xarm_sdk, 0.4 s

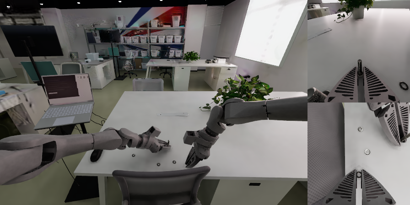R 486 -155 28, 3 30 -95, 100 -10 0, 13. L 630 -63 18, 41 -71 -57, -87 -50 -1, 16. Base. Camera 42 25 630, 89 0 -45, 0 -100 0
right.set_servo_cartesian([486.4, -155.3, 28.4, -179.9, -17.6, 84.4])
right.set_gripper_position(91)
left.set_servo_cartesian([629.8, -63.0, 18.2, -179.4, -54.9, -60.7])
left.set_gripper_position(110)
base.move(0.0, 0.0, 0.0)

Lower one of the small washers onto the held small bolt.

right.set_servo_cartesian([533.1, -135.4, 64.9, -180.2, -28.0, 75.8])
right.set_gripper_position(72)
left.set_servo_cartesian([630.0, -62.9, 18.0, -179.4, -54.9, -60.7])
left.set_gripper_position(86)
